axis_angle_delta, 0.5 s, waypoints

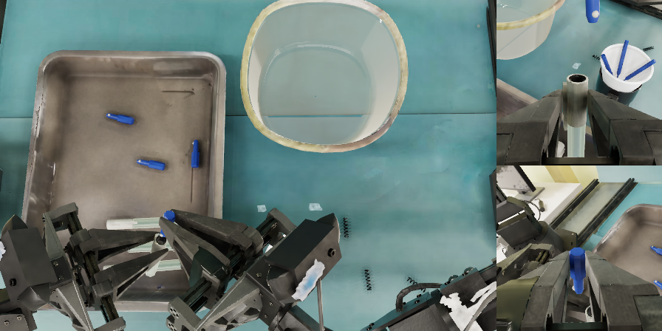R -70 72 271, 63 76 -17, 64 -63 -43, 11. L -85 105 182, 41 -85 -34, -88 -47 11, 17. Camera -157 -4 812, 26 0 -97, 1 -100 0

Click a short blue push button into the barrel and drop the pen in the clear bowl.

right position: -0.4 0.4 -3.1; rotation: -0.56 -0.81 0.14 4.9; gripper: 0.0
left position: 0.0 0.0 0.0; rotation: 0.25 -0.62 -0.74 0.3; gripper: 0.0
